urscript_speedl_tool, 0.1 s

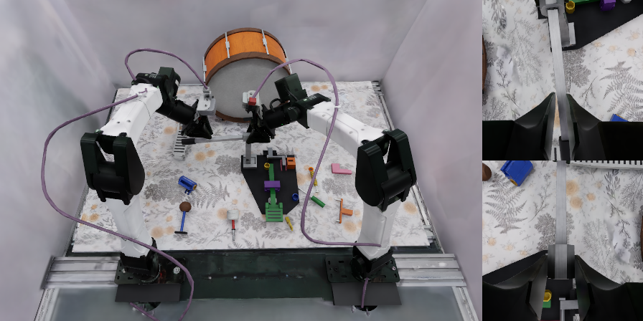R 9 695 503, -86 51 1, 2 0 100, 28. L -114 684 505, 79 61 -5, -10 5 -99, 12. Camera 853, -2 86 51, 100 2 0

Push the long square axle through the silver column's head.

speedl(in_tool([0.000, 0.000, 0.000, 0.00, 0.00, 0.00]), a=5) # right
rq_move(255) # right
speedl(in_tool([0.012, -0.002, 0.000, -0.04, -0.07, -0.03]), a=5) # left
rq_move(220) # left
